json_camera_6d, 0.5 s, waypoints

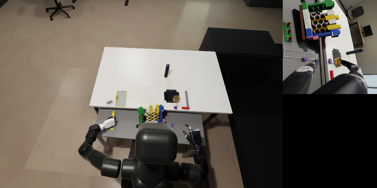R 323 257 1143, -51 -43 75, 16 -90 -41, 47, tips -10 79 175, -10 141 187, -17 88 124, -37 96 123, -56 103 119. L -267 222 1430, 5 -54 84, 100 6 -2, 39, tips -11 91 166, -12 154 169, 6 108 114, 22 106 114, 43 109 112. Camera 1281, 1 -53 -85
{"right": {"position": [0.323, 0.257, 1.143], "rotation": [-0.847, 0.092, -0.524, 0.155, -0.899, -0.409], "gripper": 0.047, "thumb": [-0.010, 0.079, 0.175], "index": [-0.010, 0.141, 0.187], "middle": [-0.017, 0.088, 0.124], "ring": [-0.037, 0.096, 0.123], "little": [-0.056, 0.103, 0.119]}, "left": {"position": [-0.267, 0.222, 1.430], "rotation": [0.033, -0.840, -0.541, 0.998, 0.055, -0.024], "gripper": 0.039, "thumb": [-0.011, 0.091, 0.166], "index": [-0.012, 0.154, 0.169], "middle": [0.006, 0.108, 0.114], "ring": [0.022, 0.106, 0.114], "little": [0.043, 0.109, 0.112]}}

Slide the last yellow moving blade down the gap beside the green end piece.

{"right": {"position": [0.323, 0.257, 1.144], "rotation": [-0.848, 0.092, -0.522, 0.155, -0.899, -0.410], "gripper": 0.050, "thumb": [-0.010, 0.079, 0.175], "index": [-0.010, 0.141, 0.187], "middle": [-0.017, 0.088, 0.124], "ring": [-0.037, 0.096, 0.123], "little": [-0.056, 0.103, 0.119]}, "left": {"position": [-0.265, 0.222, 1.430], "rotation": [0.040, -0.842, -0.538, 0.997, 0.067, -0.031], "gripper": 0.000, "thumb": [-0.010, 0.097, 0.165], "index": [-0.012, 0.147, 0.168], "middle": [0.006, 0.108, 0.114], "ring": [0.022, 0.106, 0.114], "little": [0.043, 0.109, 0.112]}}
